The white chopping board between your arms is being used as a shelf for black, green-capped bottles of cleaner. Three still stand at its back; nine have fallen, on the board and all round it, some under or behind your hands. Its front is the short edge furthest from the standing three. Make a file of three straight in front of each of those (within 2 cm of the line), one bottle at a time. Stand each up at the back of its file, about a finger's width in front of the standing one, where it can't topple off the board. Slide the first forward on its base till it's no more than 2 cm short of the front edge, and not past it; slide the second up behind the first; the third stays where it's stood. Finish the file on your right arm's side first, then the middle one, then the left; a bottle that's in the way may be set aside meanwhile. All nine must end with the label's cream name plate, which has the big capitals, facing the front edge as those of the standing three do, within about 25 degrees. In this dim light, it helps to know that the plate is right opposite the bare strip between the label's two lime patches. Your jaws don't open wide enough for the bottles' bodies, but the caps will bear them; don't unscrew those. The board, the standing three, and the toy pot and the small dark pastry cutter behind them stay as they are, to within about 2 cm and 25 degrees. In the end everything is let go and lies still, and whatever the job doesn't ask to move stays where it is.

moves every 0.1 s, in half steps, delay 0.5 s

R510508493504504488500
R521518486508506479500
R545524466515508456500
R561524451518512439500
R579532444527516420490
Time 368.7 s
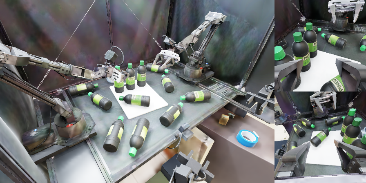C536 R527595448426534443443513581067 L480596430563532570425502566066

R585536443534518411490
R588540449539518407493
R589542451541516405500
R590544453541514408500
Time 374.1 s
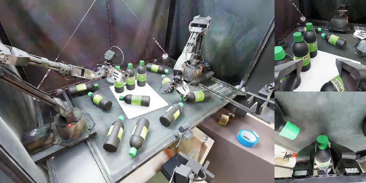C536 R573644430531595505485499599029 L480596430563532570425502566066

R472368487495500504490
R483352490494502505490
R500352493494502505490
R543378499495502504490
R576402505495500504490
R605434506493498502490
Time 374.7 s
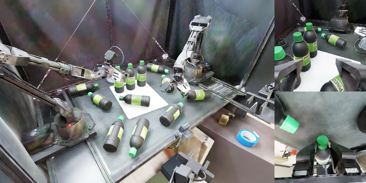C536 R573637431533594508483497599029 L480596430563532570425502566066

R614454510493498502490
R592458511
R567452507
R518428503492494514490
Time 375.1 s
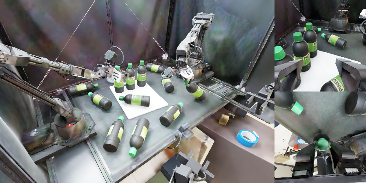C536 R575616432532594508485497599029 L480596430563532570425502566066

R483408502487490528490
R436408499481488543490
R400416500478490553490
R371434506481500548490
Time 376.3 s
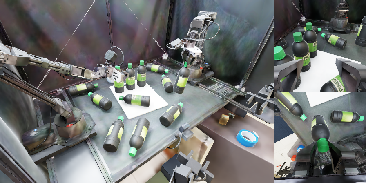C536 R565591439495600498481501598028 L480596430563532570425502566066

R367522551500506503490
R393516543
R417506531498502506490
R449492512497500508490
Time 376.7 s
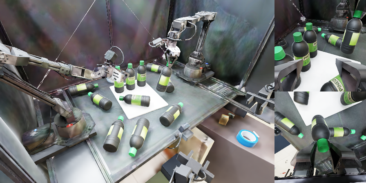C536 R538595447492600499490501600028 L480596430563532570425502566066

R471484498497500508490
R482478494496500509490
R485480494497500508490
R486482495497500508490
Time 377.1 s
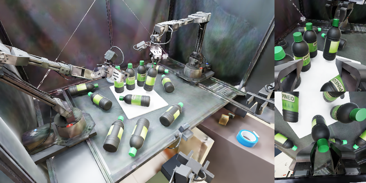C536 R522601456494600501493499600028 L480596430563532570425502566066

R486482495497500508490
R488482496498500506490
R492486497
R497492498
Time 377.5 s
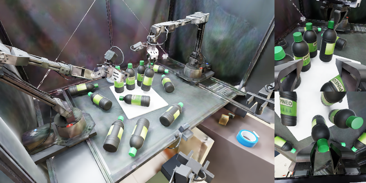C536 R519602457494600501493499600028 L480596430563532570425502566066

R500496500
hold
hold
R500504503502500487490
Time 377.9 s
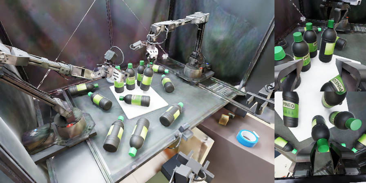C536 R517600456491600500493499600028 L480596430563532570425502566066

R500512507509502472490
R490530510512502464490
R480540513511502466490
R484538511507502478490
R494534508503502490490
R502522504
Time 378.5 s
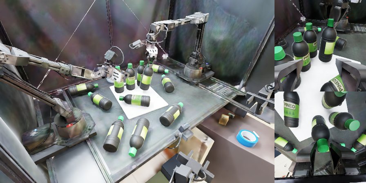C536 R517599456494600501492499600028 L480596430563532570425502566066

R504516501
R508512503502500494490
R509512504502500494490
R517510488502500494490
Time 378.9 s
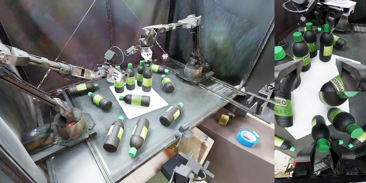C536 R514605458511599507493494600028 L480596430563532570425502566066

R524508471
R534508448
R541508431
R545506423
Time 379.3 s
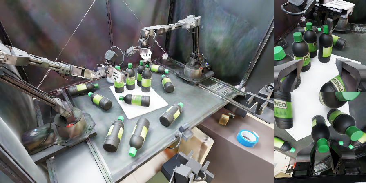C536 R513605458510599506493495600028 L480596430563532570425502566066

R543504422
R540502423
R539502424
R539500424
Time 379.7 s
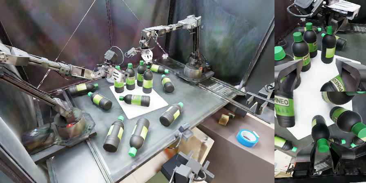C536 R517606451511599507493494600028 L480596430563532570425502566066

R542500424
R536500435
R531500446
R520500467500524497490
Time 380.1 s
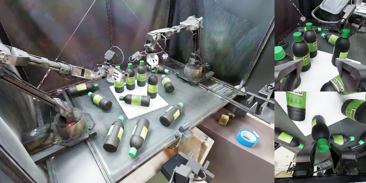C536 R524606438511599507493494600028 L480596430563532570425502566066

R511500486500548497490
R504500495498570499490
R500500500498580499490
R501498506498586499490
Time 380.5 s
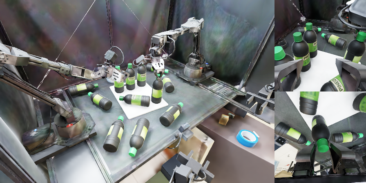C536 R529606428511599507493494600028 L480596430563532570425502566066

R502500507498586499490
R504498508500574497490
R505500506500562497490
R507498508498536499490
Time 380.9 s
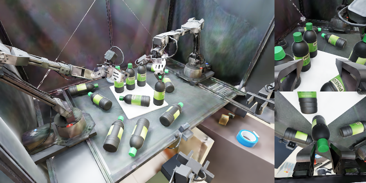C536 R531606424513599502524494597028 L480596430563532570425502566066

R506498509500516500490
R505498506
R505498506
R505500506
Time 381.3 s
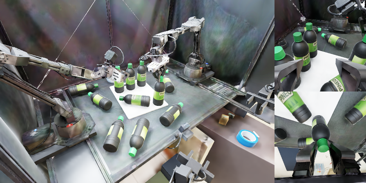C536 R530606424513599495571495570028 L480596430563532570425502566066

R506498505
R505500504
R505498504
R504500501
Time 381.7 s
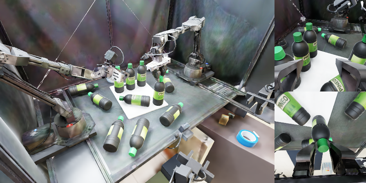C536 R530606424512599494575495565028 L480596430563532570425502566066

hold
hold
hold
R500500500498500499518
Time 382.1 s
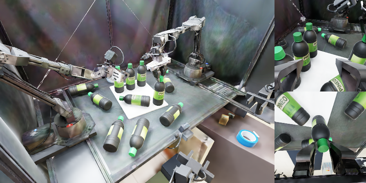C536 R531606424512599494576495565028 L480596430563532570425502566066

R500498503500500500518
R500500503500500500515
R497506500
R497506500
R497504500
R499504502
